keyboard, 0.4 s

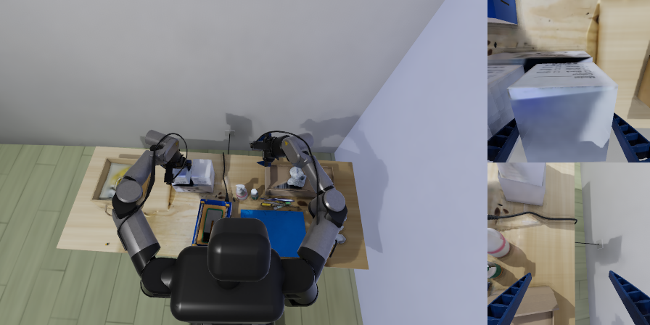R 93 1041 584, -49 82 31, 3 -34 94, 100. L -315 1112 519, 0 100 0, -100 0 3, 100. Camera 1299, 1 89 45, 100 -2 0

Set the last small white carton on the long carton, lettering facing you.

L> r35
